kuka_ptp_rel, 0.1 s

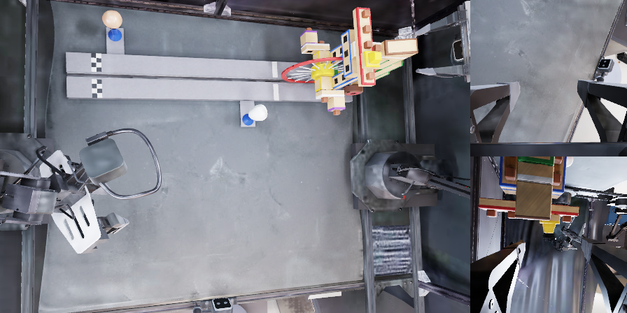R joints -106 -15 22 57 106 65, 241 -338 326, -12 87 -48, -98 -19 -10, 62. L joints -10 -50 44 0 58 -45, -45 237 256, -11 -60 -79, -80 -43 43, 62. Camera -4 197 870, 7 -27 -96, -2 -96 27

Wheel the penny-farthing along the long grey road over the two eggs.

R: PTP_REL {A1 -1.14, A2 1.04, A3 1.38, A4 1.96, A5 0.16, A6 -0.03}
R: GRIP(62.2)
L: PTP_REL {A1 0.15, A2 0.14, A3 -0.05, A4 -0.38, A5 -0.01, A6 0.39}
L: GRIP(62.3)
